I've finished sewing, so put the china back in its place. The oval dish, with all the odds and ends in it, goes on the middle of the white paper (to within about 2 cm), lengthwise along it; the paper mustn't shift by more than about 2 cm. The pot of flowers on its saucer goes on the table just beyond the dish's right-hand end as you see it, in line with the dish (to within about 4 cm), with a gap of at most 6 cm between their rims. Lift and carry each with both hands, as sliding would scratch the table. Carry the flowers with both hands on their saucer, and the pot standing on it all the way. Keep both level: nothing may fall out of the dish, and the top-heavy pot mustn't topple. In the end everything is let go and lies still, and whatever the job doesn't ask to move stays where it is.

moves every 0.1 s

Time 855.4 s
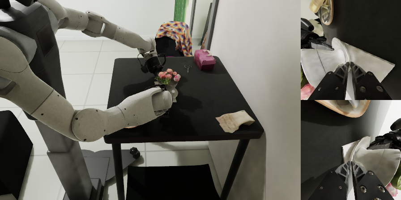C539 R530674465522561576487424564004e455620366 L526673493538563432492575566004e431598526

R499488501 L500489499
R500477501 L500478499
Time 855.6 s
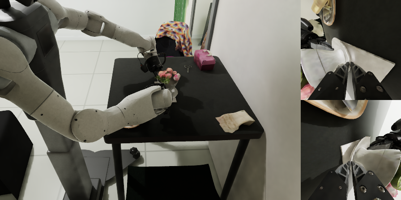C539 R529671465522562576487425565004e455620366 L525671493537564433492575566004e430597527

R501471501 L501472499e495481511
R501479502 L502480499e499485508
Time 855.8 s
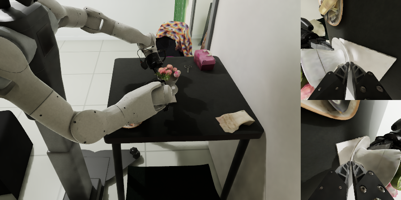C539 R529667465522561576487425565004e455619365 L525666493538563432492575566004e429594528

R501491502 L501492499
R500497501e503497497 L500498499
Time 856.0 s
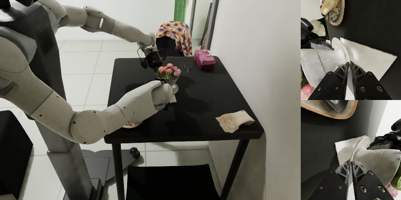C539 R529666465522561576487425564004e455619364 L525665493538564433492575566004e429593529

R500497501e503497497 L500498499
R501496502 L501498499
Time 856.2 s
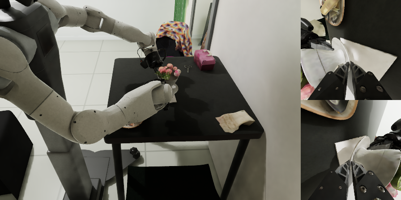C539 R529666465522561576488425564004e456619364 L525665493538564433492575566004e429593529

R501496502 L501498499
R501497502 L501498500
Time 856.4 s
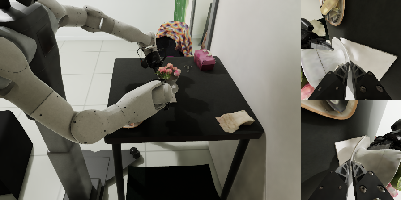C539 R529666465522561576487425564004e456619364 L525665493538563432492575566004e429593529

R500497502
R500498502
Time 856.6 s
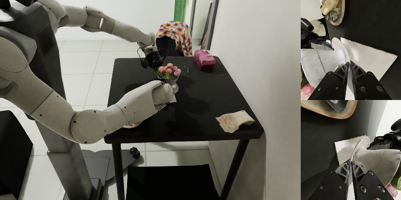C539 R530665465522561576487424564004e456619364 L526665493538563432492575566004e429593529

hold
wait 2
R500499495 L501500493
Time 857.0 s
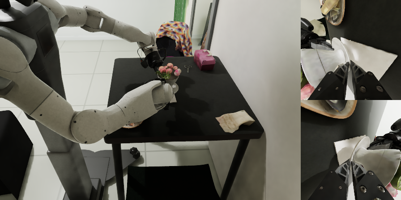C539 R530665465522561576487424564004e456619363 L526665493538563432492575566004e429593529

R501500489 L502500488
R503500481 L504500479
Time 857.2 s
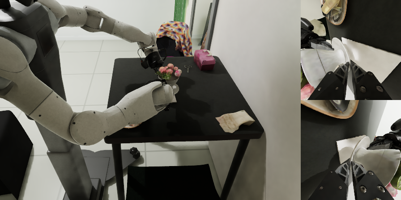C539 R530665462523561576487424564004e456618361 L526665490538563433492575566004e429593529

R504501475 L505501473
R505501469 L506501467
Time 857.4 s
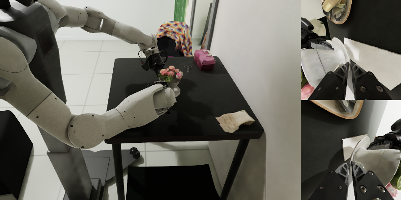C539 R532665457523561576487424564004e456618358 L528665485538563433492575566004e430594528

R506501465500501501496 L506502464
R504501475 L504501474e508498496
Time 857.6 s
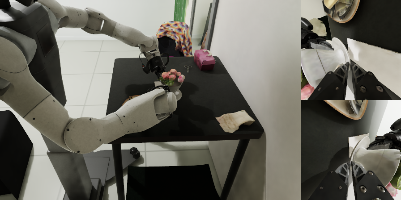C539 R533665450523561576488424564004e455618354 L529665478538563432492575566004e431595527

R504500476 L504501474500502499497e510498496
R505500470e500492477 L506500468
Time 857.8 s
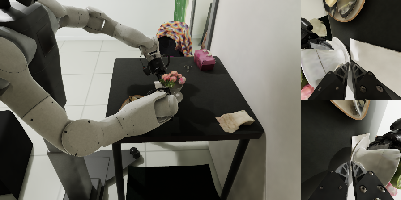C539 R534666445523561576488424564004e455617351 L530665473538563432493575566004e433594526

R505501471e501491478 L506501469
R505500472 L505500471
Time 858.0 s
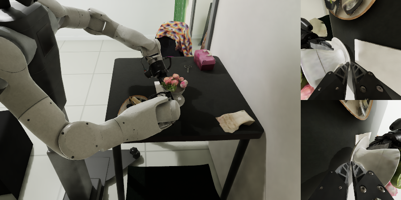C539 R535666440523561576489424564004e455615346 L531665467537563432493575566004e435595525

R506500468 L506501466
R506500472 L505500470
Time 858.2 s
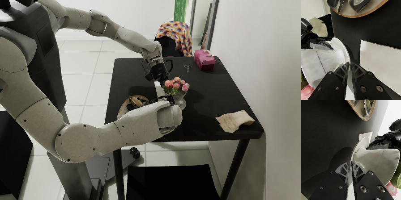C539 R536666434523561576488424564004e454614344 L532666462537563432493575566004e436596523

R505500473500501500497 L505500471
R506501469 L506501467
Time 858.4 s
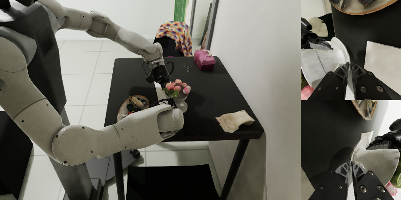C539 R537666428523561576489424564004e454613340 L534666455537563432493575566004e438598521

R505501474e501488484 L505500472
R504504480e503488487 L504503478
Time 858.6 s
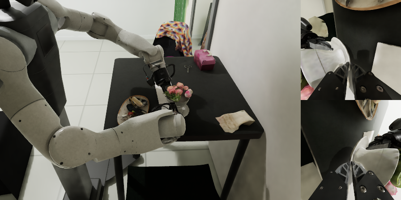C539 R538666423523560576489424564004e454611338 L535666451537563432493575566004e440599519

R504507481 L504506479499501500497
R503508481 L503507480
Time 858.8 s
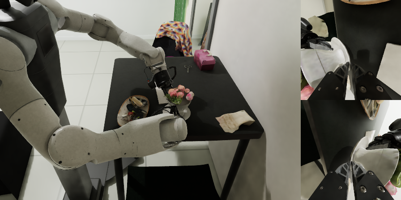C539 R539668419523560576489424564004e454610336 L536668447537563432494575566004e442600517

R501505490 L501504488
R500508494 L500506492
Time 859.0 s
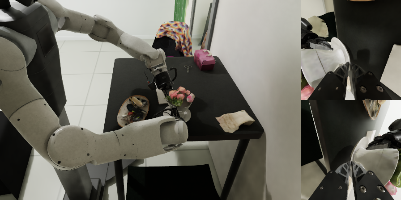C539 R539668417523560576489424564004e454609336 L536668445537563432494575566004e442601516

R500511495 L500510493
R500511495e503495498 L499510494
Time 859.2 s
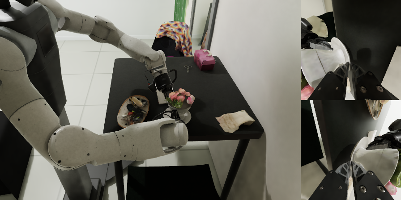C539 R539670417523560576489424564004e455609336 L536670445537563432494575566004e443601515

R500509497e504494497 L499507495
R500507497 L500506496
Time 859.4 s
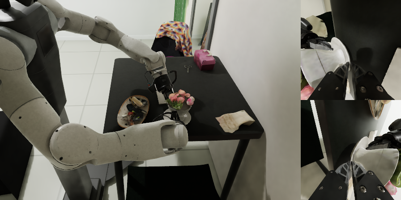C539 R540672416523560576489424564004e456608336 L536672444537563432494575566004e443602514

R500507498 L499506496
R499507499 L499506497
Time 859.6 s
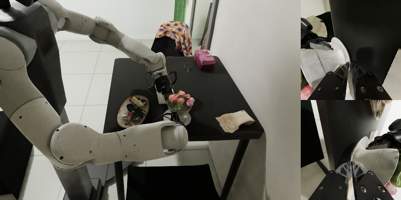C539 R540673416523560576489424564004e456608336 L536673444537563432494575566004e443602514

R499507499 L499506498
R499507499 L499506497
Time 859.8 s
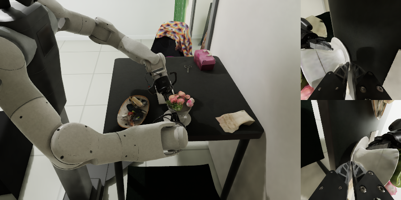C539 R540673416523560576489424564004e456608337 L536673444537563431494575566004e444603514

R499506499 L499505498
R500504499e502496498 L499503498
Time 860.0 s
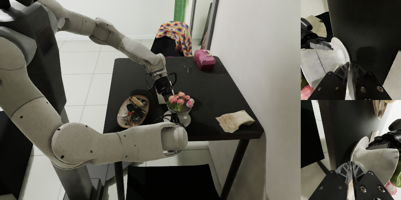C539 R540674416523560576489424564004e456608337 L536674444537563432494575566004e444603513

R499503499e502496498 L499502498
R499502498 L499501497
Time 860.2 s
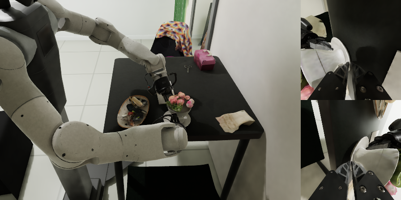C539 R539674416523560576489424564004e457607337 L536674444537563432494575566004e444603513

R500502499 L499501497
R500501499 L499500498
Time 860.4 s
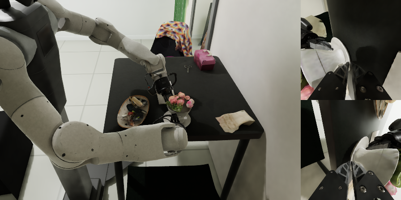C539 R540674416523560576489424564004e457607337 L536674444537563432494575566004e444603513

L499500498
L499500498
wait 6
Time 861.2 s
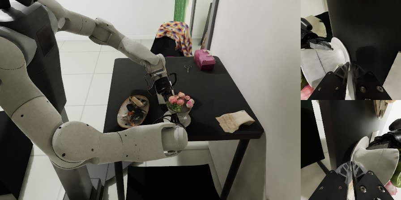C539 R540674416523561576489424564004e457607337 L536674444537563432494575566004e444603513

R499501500500501500514 L500500499500501501514
R500501500500501500510 L500500499500501501511
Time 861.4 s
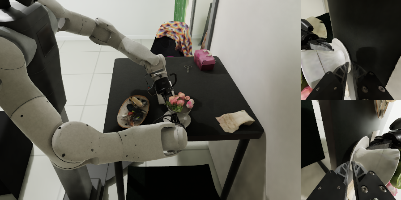C539 R539675416524561576489424564010e456607337 L536674442536562430494576565010e444603513

R499501500500500500506 L501501502500499500507
R501501497 L502502508
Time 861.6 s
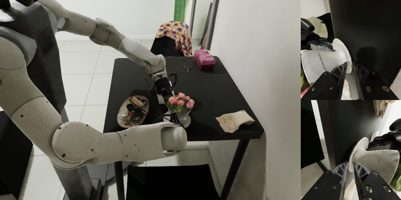C539 R539675417523561576489424564013e456608337 L536674442536562430494576565014e444603513

R501500498 L501502506
R501500498 L501501503
